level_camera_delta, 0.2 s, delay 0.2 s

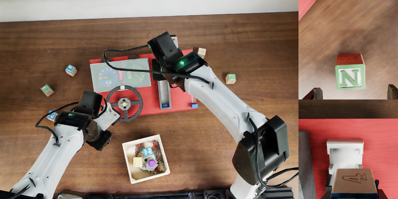R 62 729 394, -7 86 51, 99 1 13, 29. L -156 828 179, 8 99 9, 80 -1 -59, 53. Camera 895, 1 93 36, 100 -1 0

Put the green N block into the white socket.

R500501500500501500471 L500500500500500500501
